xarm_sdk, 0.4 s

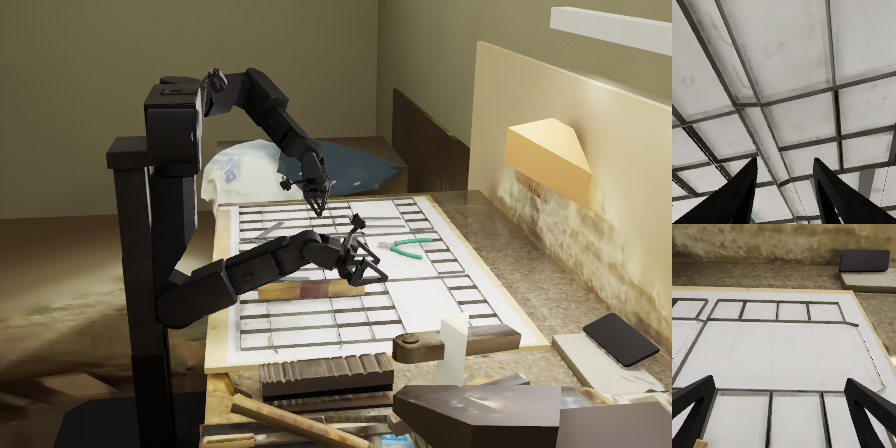R 442 -240 108, 93 -3 -37, -2 -100 2, 100. L 371 293 72, 14 -3 -99, 28 96 1, 43. Camera 129 -1758 781, 13 93 -34, 99 -14 0
right.set_servo_cartesian([441.5, -240.4, 108.4, 177.1, -68.4, 1.4])
right.set_gripper_position(846)
left.set_servo_cartesian([371.2, 292.5, 72.3, 179.3, 8.2, 163.8])
left.set_gripper_position(368)

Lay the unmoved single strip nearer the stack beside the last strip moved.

right.set_gripper_position(845)
left.set_servo_cartesian([304.0, 262.0, 66.9, 179.7, 7.3, 158.2])
left.set_gripper_position(337)
